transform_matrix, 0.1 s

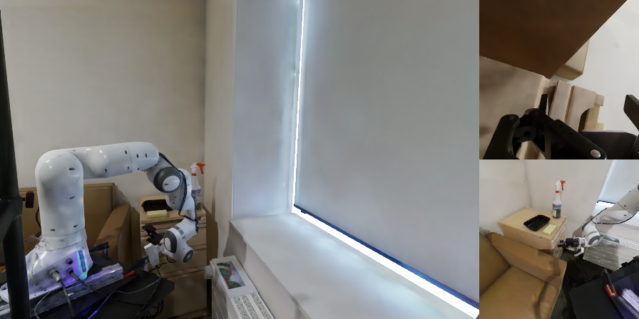R 508 237 -57, 10 99 8, -34 -4 94, 89. Camera -379 -821 531, 88 46 -12, 47 -88 2
matrix: -0.933 -0.345 0.100 0.508 0.123 -0.044 0.991 0.237 -0.337 0.938 0.083 -0.057; gripper: 0.089

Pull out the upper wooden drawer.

matrix: -0.933 -0.345 0.099 0.514 0.120 -0.039 0.992 0.245 -0.338 0.938 0.078 -0.057
